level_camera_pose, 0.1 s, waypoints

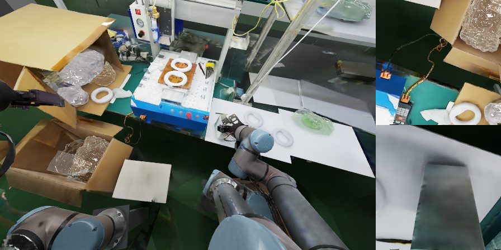R 280 637 369, -5 77 64, -100 0 -7, 87. L -396 336 245, -5 87 49, -99 2 -12, 88. Camera 760, 7 87 50, 100 -8 0
R570659342495577564400500493087 L401584311495587549401502488088

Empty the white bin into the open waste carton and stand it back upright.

R570661343495576565400500493087
